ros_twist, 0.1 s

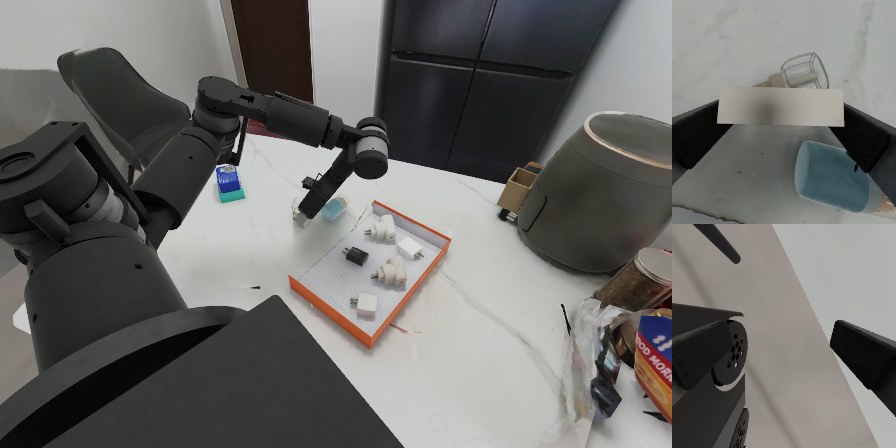R 259 -404 -429, 23 3 -97, 6 -100 -2, 86. L 465 569 39, -19 46 -87, 93 37 -1, 86. Base. Head 50 46. Camera 123 60 607, 45 53 -72, 76 -65 0

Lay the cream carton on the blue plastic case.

right_twist: {linear: {x: 0.000, y: 0.000, z: 0.000}, angular: {x: 0.00, y: 0.00, z: 0.00}}
right_gripper: {position: 0.086}
left_twist: {linear: {x: -0.003, y: -0.001, z: -0.015}, angular: {x: 0.00, y: 0.00, z: 0.00}}
left_gripper: {position: 0.083}
cmd_vel: {linear: {x: 0.000, y: 0.000}, angular: {z: 0.00}}
head: {pan: 0.00, tilt: 0.00}
